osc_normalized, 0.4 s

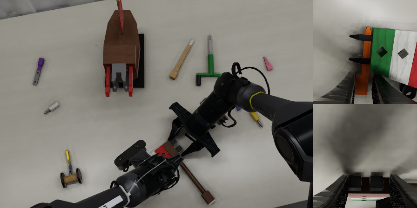R 266 -68 17, -33 54 -77, -85 -52 0, 46. L 185 12 17, 7 3 -100, 52 -86 1, 20. Camera 76 18 904, 33 -4 -94, -13 -99 0

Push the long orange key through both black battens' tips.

[-0.002, 0.001, 0.002, 0.000, 0.000, 0.000, 0.10, 0.009, 0.002, 0.006, 0.000, 0.000, 0.000, 0.61]
